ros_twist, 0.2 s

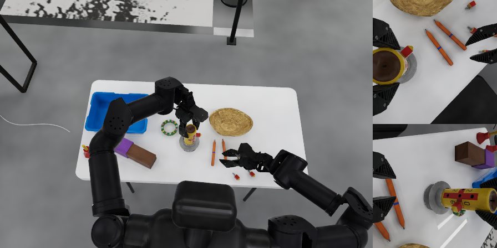R 393 -127 104, 23 66 -72, 94 -33 -1, 30. L 484 45 176, -17 -19 -97, -75 66 1, 56. Camera -26 35 1298, 44 3 -90, 9 -100 1

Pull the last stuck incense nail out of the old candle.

right_twist: {linear: {x: 0.089, y: 0.104, z: 0.053}, angular: {x: -0.01, y: 0.02, z: 0.44}}
right_gripper: {position: 0.032}
left_twist: {linear: {x: 0.000, y: 0.000, z: 0.000}, angular: {x: 0.00, y: 0.00, z: 0.00}}
left_gripper: {position: 0.043}
